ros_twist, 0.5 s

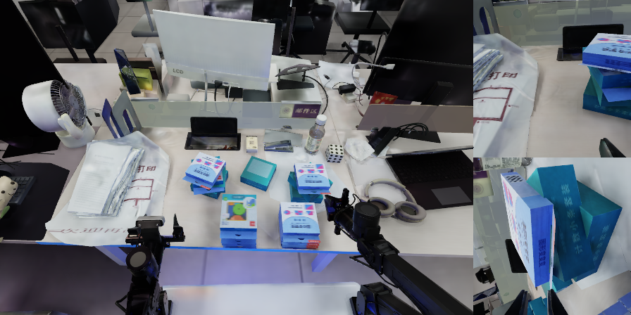R 310 -239 123, 88 23 -42, -43 2 -90, 14. L 244 313 142, 99 5 -15, 4 -100 -7, 88. Camera -99 62 858, 63 1 -77, -1 -100 -2

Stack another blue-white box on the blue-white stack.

right_twist: {linear: {x: 0.038, y: 0.010, z: -0.032}, angular: {x: 0.01, y: 0.00, z: 0.01}}
right_gripper: {position: 0.015}
left_twist: {linear: {x: 0.000, y: 0.000, z: 0.000}, angular: {x: 0.00, y: 0.00, z: 0.00}}
left_gripper: {position: 0.088}
